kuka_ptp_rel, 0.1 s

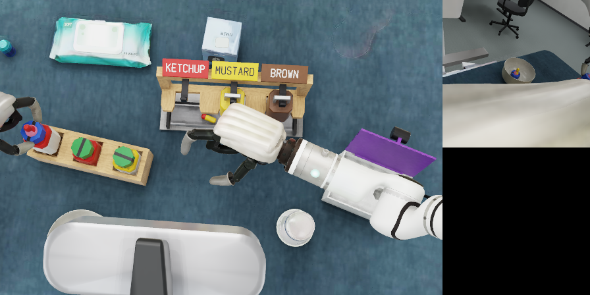R joints 61 -82 9 -81 -103 53 40, 337 59 243, -59 72 -37, 63 70 34, 58, tips -21 88 129, -33 141 146, -32 81 87, -42 81 67, -56 83 55. L joints -41 -57 17 -73 95 58 -46, 392 368 171, -12 -59 -80, 98 -20 0, 34, tips -3 93 122, 13 128 146, 18 80 84, 35 78 77, 50 82 63. Camera 205 21 1124, 18 1 -98, 5 -100 0

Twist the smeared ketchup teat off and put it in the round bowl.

R: GRIP(64.3)
L: PTP_REL {A1 -0.01, A2 -0.01, A3 0.03, A4 0.23, A5 0.06, A6 0.04, A7 -0.16}
L: GRIP(0.0)
